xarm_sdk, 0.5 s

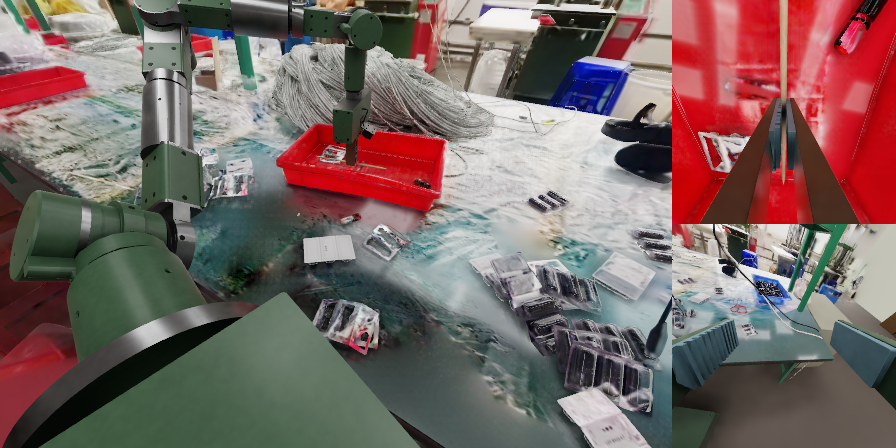R 263 -473 322, 93 -2 -37, 10 -95 29, 86. L 574 516 37, 1 1 -100, -87 -50 -1, 4. Base. Head 49 41. Camera 118 43 399, 49 57 -66, 76 -65 0
right.set_servo_cartesian([263.2, -473.1, 322.2, 142.1, -61.8, 40.2])
right.set_gripper_position(847)
left.set_servo_cartesian([574.0, 515.7, 36.5, -179.4, 0.0, -59.9])
left.set_gripper_position(41)
base.move(0.0, 0.0, 0.0)
head.move(48.9, 41.4)

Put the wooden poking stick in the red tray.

right.set_servo_cartesian([263.2, -473.1, 322.1, 142.1, -61.8, 40.2])
left.set_servo_cartesian([573.8, 515.3, 19.6, -179.8, -0.1, -59.8])
left.set_gripper_position(175)
